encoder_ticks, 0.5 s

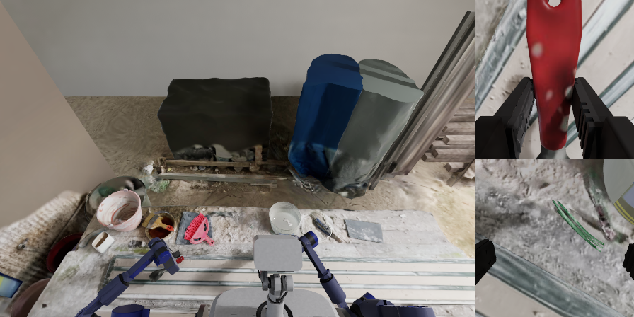R joints -50 88 57 -110 5 93 9, 447 -94 93, 40 20 -89, 45 -89 1, 81. L joints 37 49 -49 -113 -48 98 7, 341 445 85, 3 -4 -100, -81 -59 0, 22. Camera -50 74 1318, 68 3 -74, 3 -100 -2
1484,3047,2696,791,2102,3102,2147,81,2474,2603,1490,758,1507,3161,2128,22

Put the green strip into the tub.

1480,3044,2695,804,2101,3082,2146,82,2474,2603,1490,758,1507,3161,2128,0
